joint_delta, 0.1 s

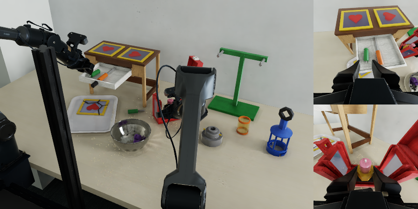R joints 19 127 -64 -49 -40 26, 473 -58 43, 59 66 -47, 74 -67 1, 38. L joints -7 80 -50 2 23 -2, 373 251 189, 66 -7 -74, -11 -99 -1, 33. Camera -442 -448 706, 75 37 -54, 44 -90 0

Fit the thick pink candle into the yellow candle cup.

R502506494509500502462 L500500500500500500501
